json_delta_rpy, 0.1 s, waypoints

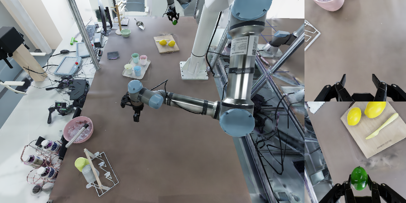R 156 -670 168, -33 0 -94, 89 -35 -31, 52. L 498 635 161, 0 0 -100, -18 -98 0, 87. Camera 400 1125 1028, 1 -58 -82, -100 -2 0

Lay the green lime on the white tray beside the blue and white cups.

{"right": {"position": {"x": 39.1, "y": 50.7, "z": 40.0}, "rotation": {"roll": 0.2, "pitch": -0.1, "yaw": 0.2}, "grip": 0.13}, "left": {"position": {"x": -0.4, "y": 0.7, "z": 0.1}, "rotation": {"roll": 0.2, "pitch": 0.1, "yaw": 0.0}, "grip": 1.00}}
